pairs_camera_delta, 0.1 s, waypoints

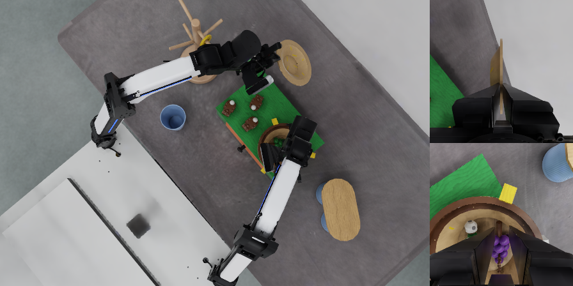R 250 35 1142, 24 10 96, 13 98 -14, 21. L 170 -235 1039, 78 -14 61, 57 -24 -78, 4. Camera 1286, 0 -11 -99

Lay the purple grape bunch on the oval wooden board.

R: position x=+2 y=-2 z=+4 rotation rx=+1.1 ry=+0.9 rz=-0.6 grip=-1 | L: position x=+0 y=+0 z=+0 rotation rx=-0.3 ry=-0.1 rz=-0.3 grip=-4
